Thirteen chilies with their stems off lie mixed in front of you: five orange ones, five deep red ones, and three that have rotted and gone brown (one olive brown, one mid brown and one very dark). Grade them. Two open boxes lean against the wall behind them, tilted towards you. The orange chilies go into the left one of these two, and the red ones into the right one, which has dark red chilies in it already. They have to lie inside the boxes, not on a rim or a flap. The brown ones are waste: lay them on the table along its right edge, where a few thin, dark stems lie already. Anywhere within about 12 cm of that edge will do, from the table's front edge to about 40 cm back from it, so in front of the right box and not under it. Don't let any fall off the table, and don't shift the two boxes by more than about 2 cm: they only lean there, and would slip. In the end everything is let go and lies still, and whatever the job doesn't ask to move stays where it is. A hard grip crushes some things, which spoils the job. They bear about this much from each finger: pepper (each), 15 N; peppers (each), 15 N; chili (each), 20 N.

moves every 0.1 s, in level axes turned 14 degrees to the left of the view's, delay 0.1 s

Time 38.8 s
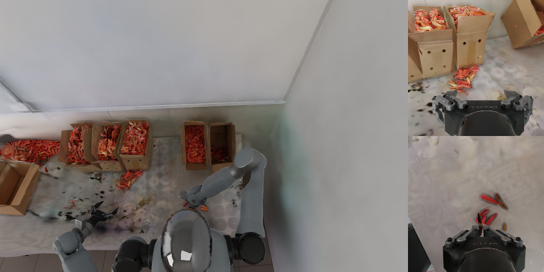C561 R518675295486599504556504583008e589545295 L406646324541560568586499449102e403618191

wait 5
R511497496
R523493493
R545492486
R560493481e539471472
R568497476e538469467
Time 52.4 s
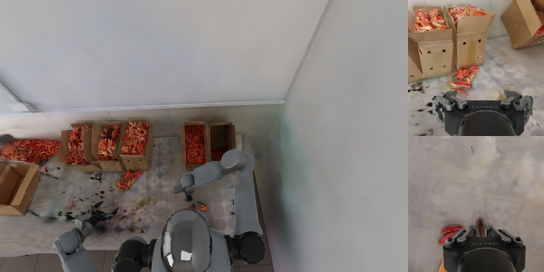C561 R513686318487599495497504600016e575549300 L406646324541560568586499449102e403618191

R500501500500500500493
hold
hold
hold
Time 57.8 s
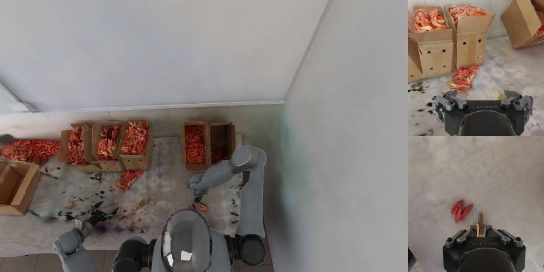C561 R531674304495600499561504579016e584535295 L406646324541560568586499449102e403618191

hold
R500510503500501500500
R501520505500502500500
R501527503
R501528501500502500500
R501520500
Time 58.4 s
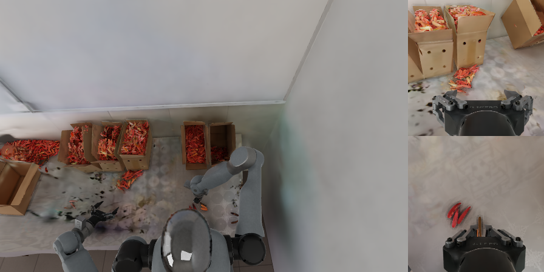C561 R531682306495600499563504578016e583541296 L406646324541560568586499449102e403618191

R501513500
R500506502500500500492
R500502500500499500492e503505500
R500500501500499500495
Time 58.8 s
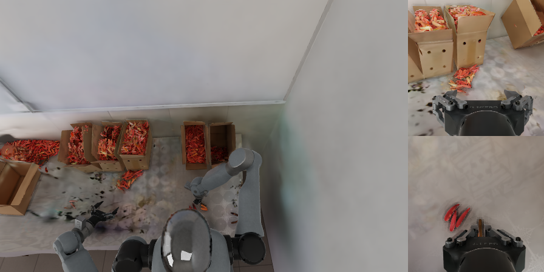C561 R531687306495600499564504577010e582545297 L406646324541560568586499449102e403618191

hold
hold
hold
R501494500
R501488500
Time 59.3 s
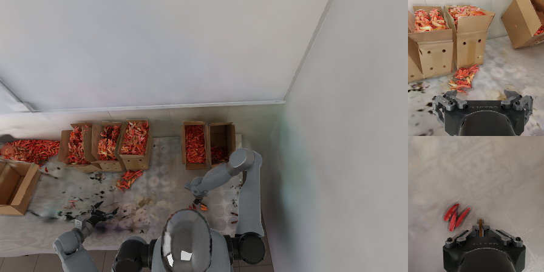C561 R532686306495600499563504577008e583545297 L406646324541560568586499449102e403618191

R508476500
R515467499
R519473499
R518482498
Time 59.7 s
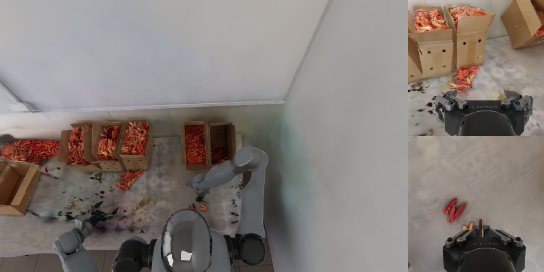C561 R536677306495600499563504577008e587538294 L406646324541560568586499449102e403618191

R512492497e502486495
R505497499e496491499
R501500499
R500500498
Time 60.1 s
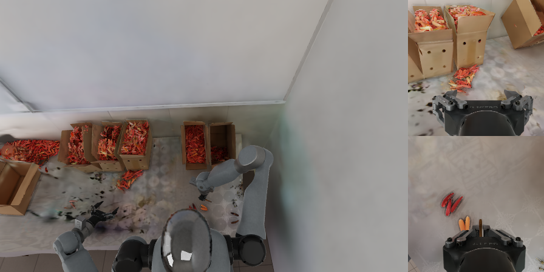C561 R540674306495600499563504577008e590533292 L406646324541560568586499449102e403618191

R499500498
hold
hold
hold
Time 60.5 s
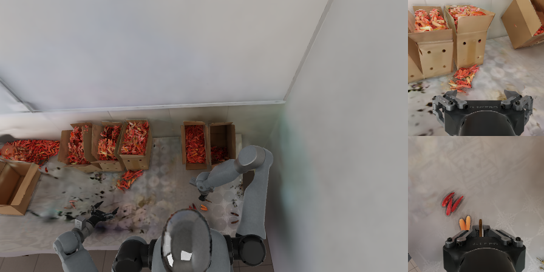C561 R539674305495600499563504577008e590533291 L406646324541560568586499449102e403618191

hold
R511497500
R522494499
R544494499
R559495498e522476478
R568502497e519477479
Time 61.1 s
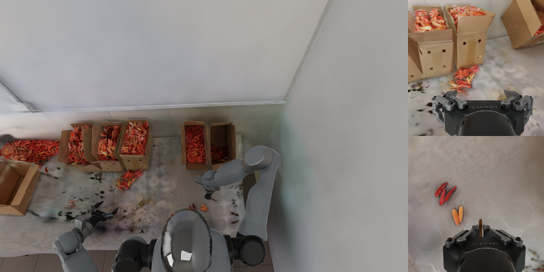C561 R551672305494600499562505578008e597530287 L406646324541560568586499449102e403618191

R570506498
R565515496
R558520499e513504493
R541525499e502510503
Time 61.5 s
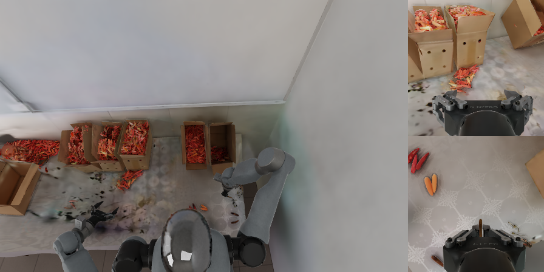C561 R577676304494600499562505578008e605526279 L406646324541560568586499449102e403618191

R530527499
R514521499
R506515500
R502508501500500500509
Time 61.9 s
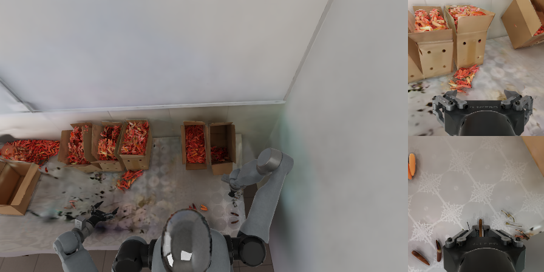C561 R587685303495600498563505577008e606530281 L406646324541560568586499449102e403618191

R501504501500500500509
R501501502501500500506e494499504
Re494498504
R502500500
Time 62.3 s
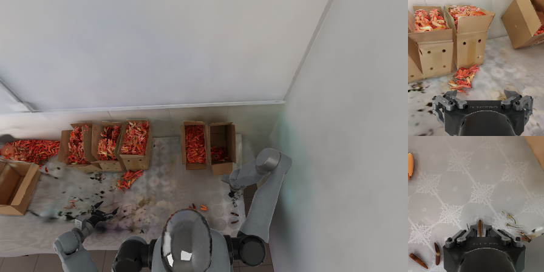C561 R586686303494600499563505577016e605532282 L406646324541560568586499449102e403618191

hold
hold
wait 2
R494488500
R488476500
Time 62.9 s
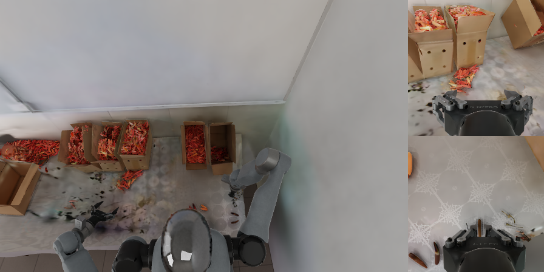C561 R587686303495600499563504577016e604530282 L406646324541560568586499449102e403618191

R463468501500506500500
R443466500500513500500
R427473498500517501500
R425482498500520501500
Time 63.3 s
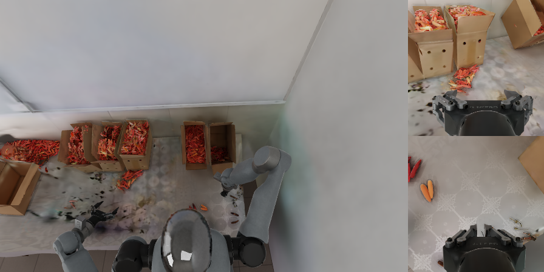C561 R570674303495600500575504566016e599524282 L406646324541560568586499449102e403618191

R423492496500521501500
R423497497500522501500
R425504496500519501500e479536524
R428509499500516501500e484548523
